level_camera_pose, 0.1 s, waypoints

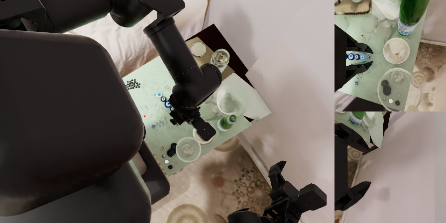R 406 826 -28, 55 59 59, 73 0 -68, 94. L 54 972 166, 0 100 0, -74 0 -67, 25. Camera 986, 0 98 19, 100 0 0
R601707243555559559573500432094 L513743292500600500426500433025

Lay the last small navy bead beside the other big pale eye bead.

L513741292500600500426500432026
